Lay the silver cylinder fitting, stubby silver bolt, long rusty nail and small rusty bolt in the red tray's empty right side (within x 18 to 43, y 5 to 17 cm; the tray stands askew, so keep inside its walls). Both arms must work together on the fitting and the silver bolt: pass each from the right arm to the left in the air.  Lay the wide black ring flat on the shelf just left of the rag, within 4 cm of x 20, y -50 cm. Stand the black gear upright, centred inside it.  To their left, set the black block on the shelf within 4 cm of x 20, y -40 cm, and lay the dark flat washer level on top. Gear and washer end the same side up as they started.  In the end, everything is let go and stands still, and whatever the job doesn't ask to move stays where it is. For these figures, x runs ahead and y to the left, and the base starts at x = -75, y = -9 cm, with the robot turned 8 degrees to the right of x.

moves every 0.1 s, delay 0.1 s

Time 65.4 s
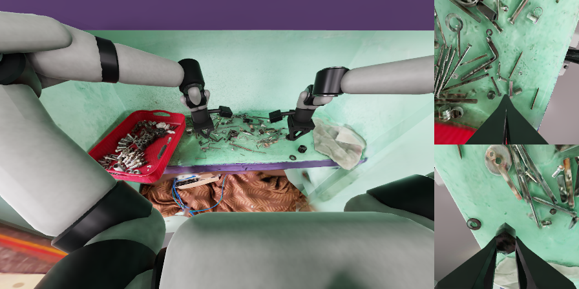C547 R576597342508600499520499598023e606513271 L488596344515599503521500402000e433512283

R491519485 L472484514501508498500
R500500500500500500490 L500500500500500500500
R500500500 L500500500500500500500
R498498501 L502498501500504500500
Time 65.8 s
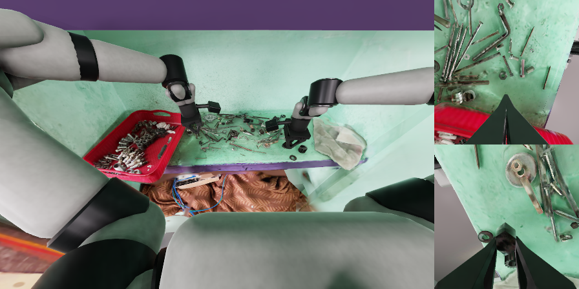C547 R574602338507600499520500598023e607515271 L481594347516599502516500401000e429511280

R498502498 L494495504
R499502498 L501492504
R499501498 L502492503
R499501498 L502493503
